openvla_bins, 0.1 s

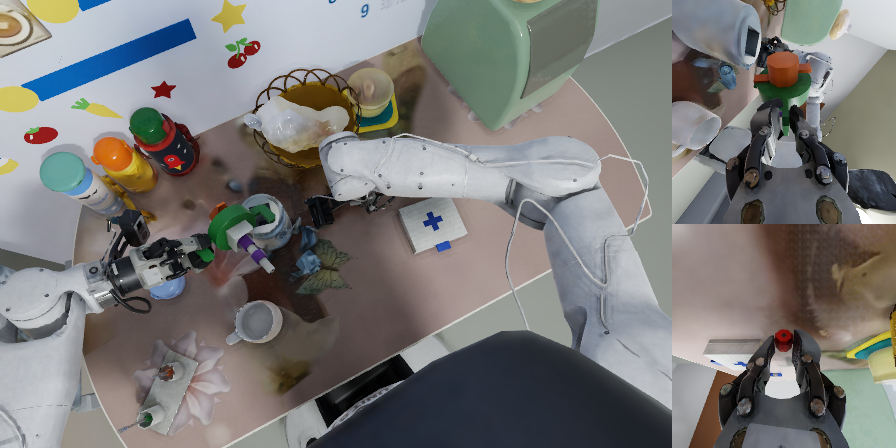R 77 -60 922, 23 16 96, -33 -91 23, 24. L -225 36 695, 84 -35 41, 11 -63 -77, 8. Camera 914, 0 -26 -97

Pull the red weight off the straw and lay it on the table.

128 128 131 128 128 128 0 128 128 128 128 128 128 0
